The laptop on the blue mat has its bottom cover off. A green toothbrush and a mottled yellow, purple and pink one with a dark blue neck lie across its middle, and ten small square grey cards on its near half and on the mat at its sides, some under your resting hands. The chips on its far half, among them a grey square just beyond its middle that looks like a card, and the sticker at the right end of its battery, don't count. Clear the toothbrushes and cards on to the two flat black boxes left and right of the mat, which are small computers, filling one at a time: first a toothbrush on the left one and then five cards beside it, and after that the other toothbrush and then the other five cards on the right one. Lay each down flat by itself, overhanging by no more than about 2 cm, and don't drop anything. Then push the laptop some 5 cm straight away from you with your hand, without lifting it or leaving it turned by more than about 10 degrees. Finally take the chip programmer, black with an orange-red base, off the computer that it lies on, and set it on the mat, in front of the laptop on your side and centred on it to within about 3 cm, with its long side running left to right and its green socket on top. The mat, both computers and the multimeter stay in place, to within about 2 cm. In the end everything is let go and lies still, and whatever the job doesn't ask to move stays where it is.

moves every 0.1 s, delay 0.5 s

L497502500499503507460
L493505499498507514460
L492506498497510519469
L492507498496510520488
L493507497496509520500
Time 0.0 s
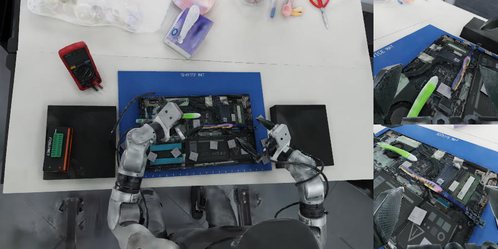C574 R581695292437544565574508567087e617680219 L543695301584521550554479418086e496684234

L492507498496509520500
L492508498496509520500
L492507499496509520500
L490508499496508520500
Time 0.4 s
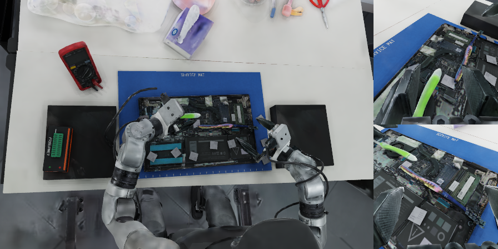C574 R581695292437544565574508567087e617680219 L541696301583535543550486414043e493680238

L489507500496508520500
L489507500496508521500
L488507501496508521500
L487508500496508521500
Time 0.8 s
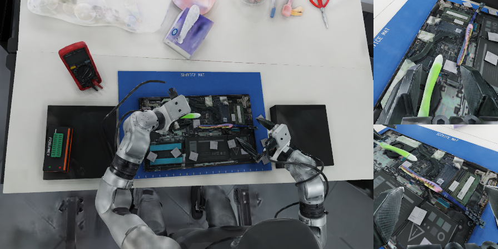C574 R581695292437544565574508567087e617680219 L539697300577556531541493409042e491674244

L486508501497507521500
L487507501498506519500
L487506502498505517500
L491503502498503510500
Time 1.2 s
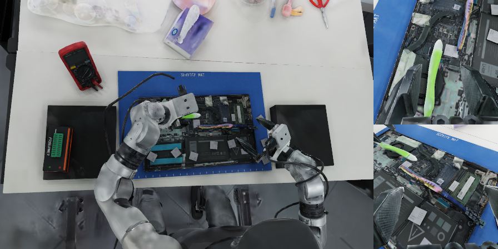C574 R581695292437544565574508567087e617680219 L537699300565574519530498405042e491667250

L494501502499500505500
L497498503
L498496504
L499496504
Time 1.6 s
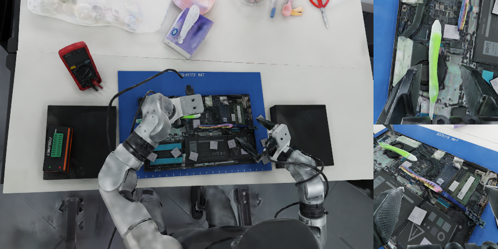C574 R581695292437544565574508567087e617680219 L533701299548587510520500402042e493661255

L499496504
L499496504
L499497503
L500497503
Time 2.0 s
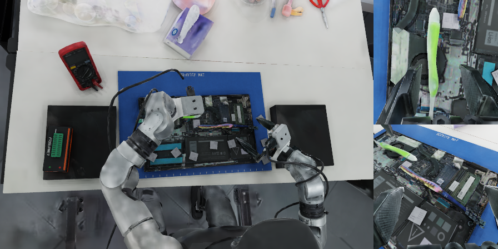C574 R581695292437544565574508567087e617680219 L532702298542591506518499402042e494660256

L500499501
hold
hold
hold
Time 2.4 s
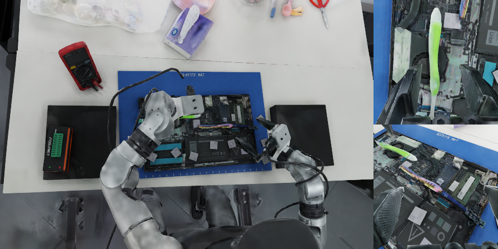C574 R581695292437544565574508567087e617680219 L532702299542591507518500402042e494659256

L499507501
L498513501
L497515501
L497514501
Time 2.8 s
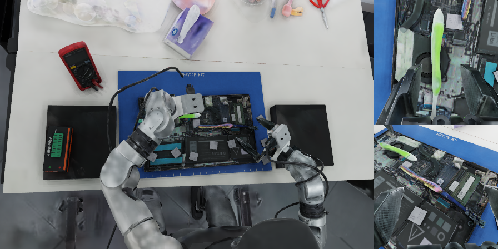C574 R581695292437544565574508567087e617680219 L532701299542591508519500402042e494659257

L498512501
L499511501
L499510500
L499508500500501500500
L500509499
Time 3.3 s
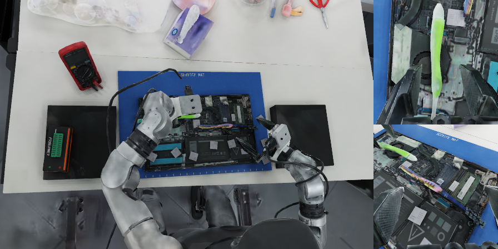C574 R581695292437544565574508567087e617680219 L531705299542590507519499402042e495661256

L500510499
L500508499
L499505499500500500460
L500503499500500500460
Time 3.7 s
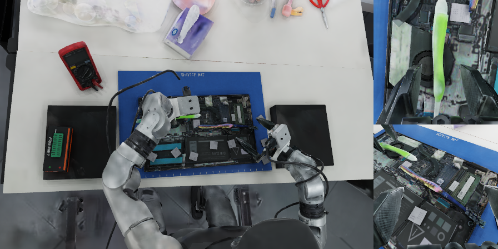C574 R581695292437544565574508567087e617680219 L531708300542590508519499402042e495662256

L500503499500501500472
L500502498500501500486
L500502498500501500486
L500502498500500500486
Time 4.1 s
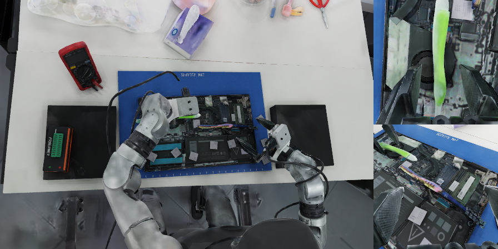C574 R581695292437544565574508567087e617680219 L531710300542590508518500402035e495663255

L499502499
L499502499
L499502499
L499502499
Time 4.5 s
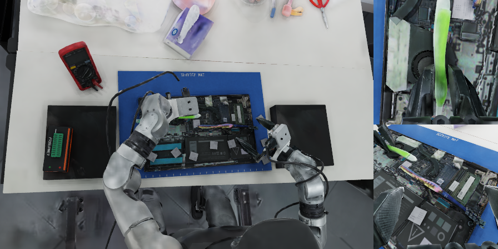C574 R581695292437544565574508567087e617680219 L531710300543590508518500402014e495663255

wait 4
L499491499499499501490
L499480499499497501490
L493471498499492500490
L489466498501487499490
L481473497501483499490
L474481495501481499490
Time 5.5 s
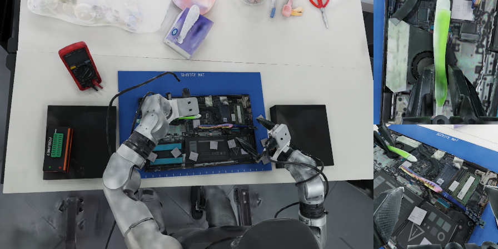C574 R581695292437544565574508567087e617680219 L531710300543590508518501402014e495663255

L471490494501479499490
L471491495502478498490
L472492496502478498490
L471491497502478499490
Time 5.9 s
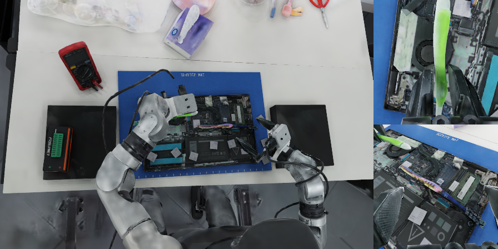C574 R581695292437544565574508567087e617680219 L526702299540591512529500404014e491661254

L472491498502478499490
L471492498502477500490
L471493497502477500490
L470493497502477500490
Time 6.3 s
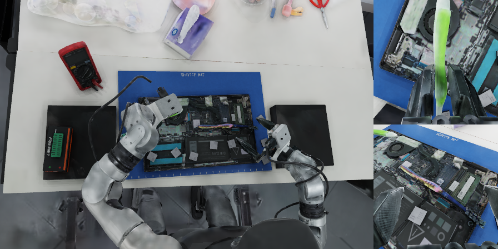C574 R581695292437544565574508567087e617680219 L516701295536591521552499415014e485661249

L469493497502477500490
L468493498503477501490
L469493496502477500490
L479494491500479496490
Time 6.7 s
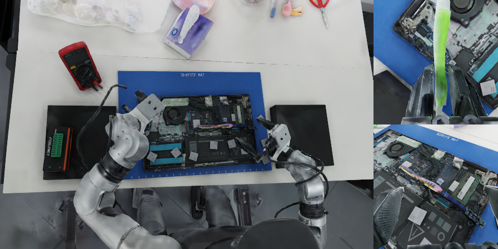C574 R581695292437544565574508567087e617680219 L506700292529591529573499431014e481663244

L476495491500478496490
L472494493501478497490
L468494494501478498490
L468494495502480498490
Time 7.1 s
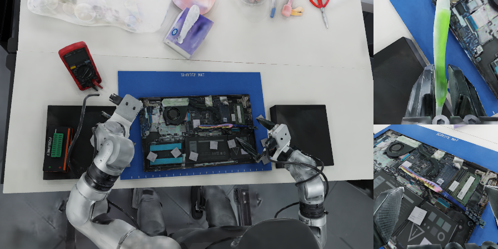C574 R581695292437544565574508567087e617680219 L494699291516591538589504454014e478662239

L477494497502486499490
L481499498502489499490e493490489
L483503499502491499490e493488489
L483506499501491500490
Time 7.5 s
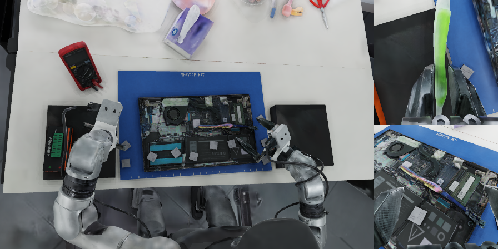C574 R581695292437544565574508567087e617680219 L484699287507591540598502479014e474659234

L493504502501495499490
L495503502501497499490
L496506500e496491495
L496507501e496491494
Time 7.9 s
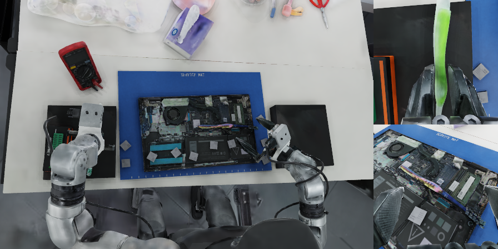C574 R581695292437544565574508567087e617680219 L476699285500591541600502496014e472659231

L496507501
L500506501
L497505501
L497505501
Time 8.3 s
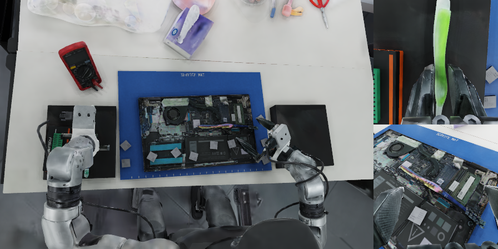C574 R581695292437544565574508567087e617680219 L473701284498591541600501502014e471657228

L497503501501499501521
L498502500500500501521
L498500500500500500517
L498499501
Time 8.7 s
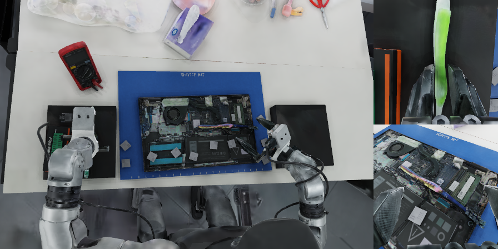C574 R581695292437544565574508567087e617680219 L473704284499591541600500502014e470655227

L498499500
L498499500
L498499500
hold
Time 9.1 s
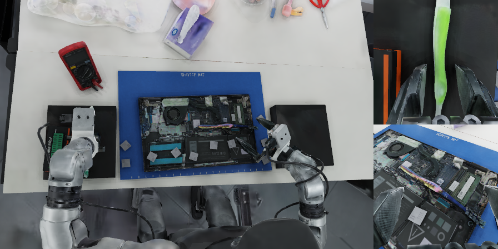C574 R581695292437544565574508567087e617680219 L473705284498591542600501502032e470656227

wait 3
L501491500500502501506
L503483499500504501506
L510481497500511501500
L517483496500517500500
L520491495499521501500
L519497494499522502500e498484498
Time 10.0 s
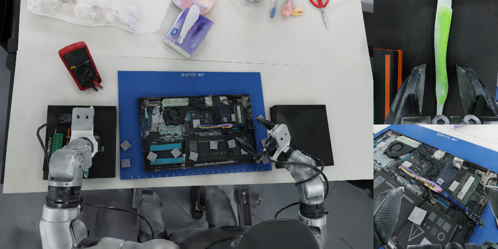C574 R581695292437544565574508567087e617680219 L472705284498591542600501503036e470655227

L519501494499523502500e499486498
L518502495499523502500
L518504496499523502500
L516503496499523502500
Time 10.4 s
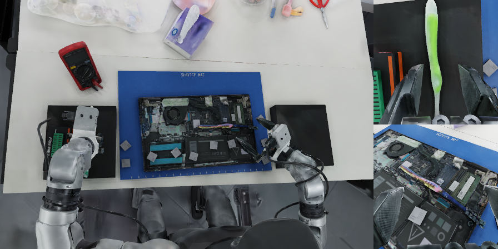C574 R581695292437544565574508567087e617680219 L475699283503591542599502489039e469651226

L515503495499523502500
L514503495499523502500
L514504495500523503500
L513503496500522503500
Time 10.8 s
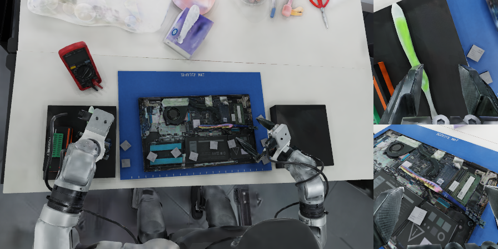C574 R581695292437544565574508567087e617680219 L481699281512592538593503463039e469647226

L514502496500523502500
L513502497499523502500
L513503496499523503500
L514503496499522503500
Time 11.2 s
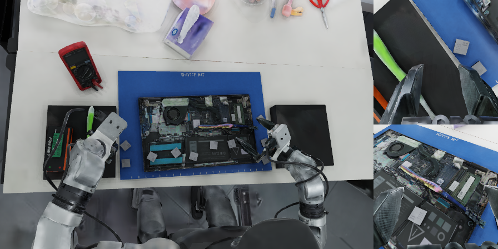C574 R581695292437544565574508567087e617680219 L486700280520593532580504440039e469645226

L515504495499523502500
L515504495499523501500
L515504495499523502500
L515504496499523502500
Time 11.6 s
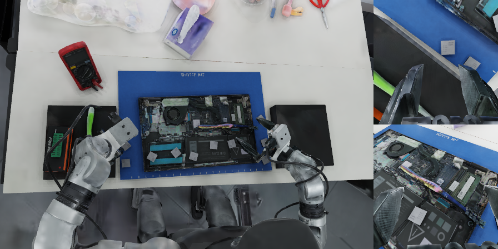C574 R581695292437544565574508567087e617680219 L490700279526593525561505421039e469644227

L515503496499523502500
L515504495499523501500
L515503495499522502500
L516503495499523502500
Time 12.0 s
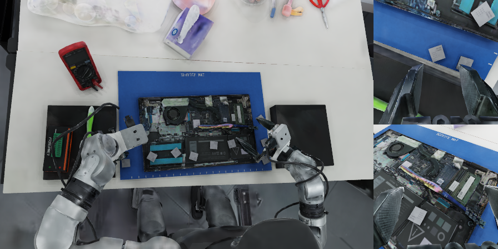C574 R581695292437544565574508567087e617680219 L495701277529594517537505407039e470645229

L516503496500523502500
L517504495499523502500
L518504494499523502500
L518503495499521501500
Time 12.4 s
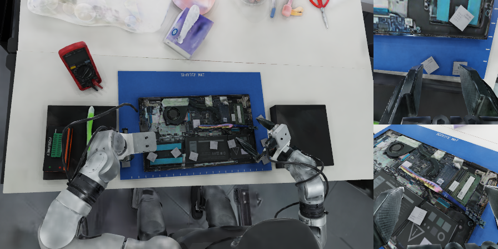C574 R581695292437544565574508567087e617680219 L500702276531595507511504401039e471647232

L512502496499515501500
L511502497500512500500
L511502497500510500500
L512501497500510500500
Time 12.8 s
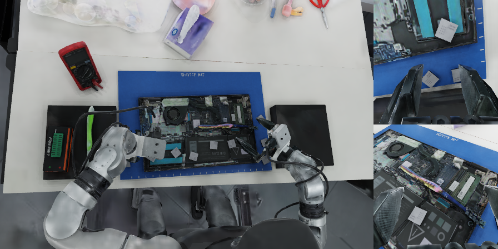C574 R581695292437544565574508567087e617680219 L505703275529596498484503401039e472649235

L512500498500510500500
L510500498500508500500
L510501498500507500500e504495508
L510501498500507500500e504494508
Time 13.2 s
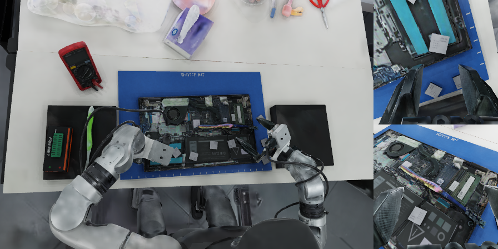C574 R581695292437544565574508567087e617680219 L509704273527596492467501406039e474651238

L509501497499506499500
L507502496498503499500
L506500499
L505499500
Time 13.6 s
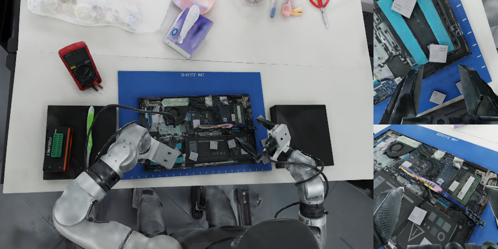C574 R581695292437544565574508567087e617680219 L512704272525596489458501409039e475652240

L505499500
L505499500
L504499500
L503499500
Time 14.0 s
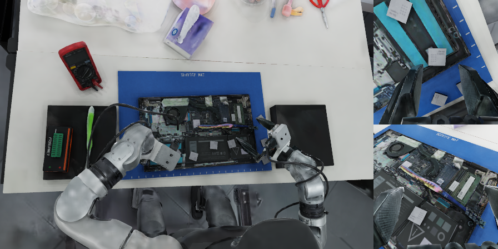C574 R581695292437544565574508567087e617680219 L512705272523596487453499412039e475650241

hold
hold
hold
hold
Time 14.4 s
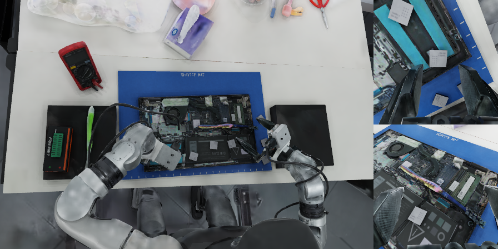C574 R581695292437544565574508567087e617680219 L513705272523596487453499412039e475650242

L500505500
L501509500500501500500
L500511501
L499510501
L498510501
L498510500
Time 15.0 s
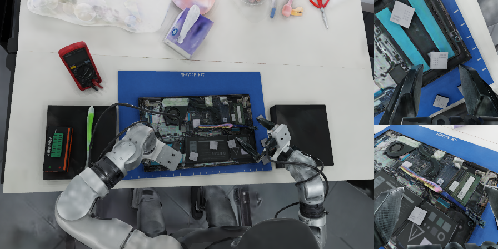C574 R581695292437544565574508567087e617680219 L514705272524596487453500412039e476650242

L498508500
L497507500
L498507500
L498506500501501501461
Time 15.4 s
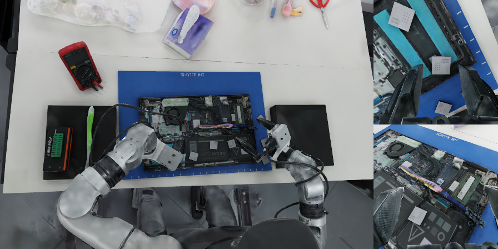C574 R581695292437544565574508567087e617680219 L515707272525596486452500412039e476652243

L498504500501501501461
L497504497499500501475
L497504497499500501479
L497504496498500501479e499496500
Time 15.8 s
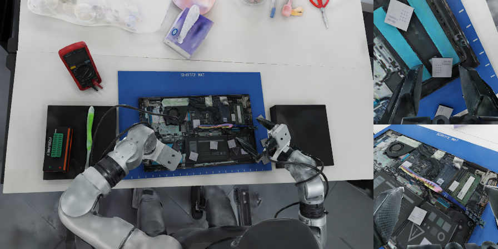C574 R581695292437544565574508567087e617680219 L515709272525596486452500412039e477653243

L496504496498500501479e499496500
L496504496
L496504496
L496504496
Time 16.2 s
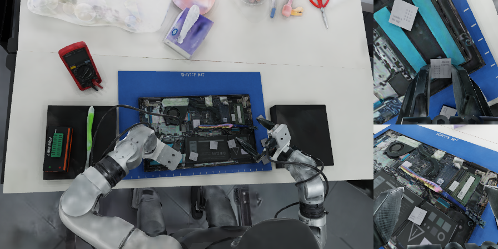C574 R581695292437544565574508567087e617680219 L515710273525596489452502412021e477653243

L497504497
L497504497
L497504496
L497504496
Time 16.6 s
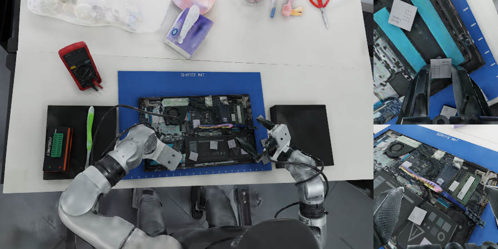C574 R581695292437544565574508567087e617680219 L515710273525596489451503413021e477652243

L497504497
L496493497498497501490
L496482496498496501490
L492473496499490501490
L491468498501485499490
L483476496500480499490
L479484494500479499490
L475492494500478499490
L474496494501477499490
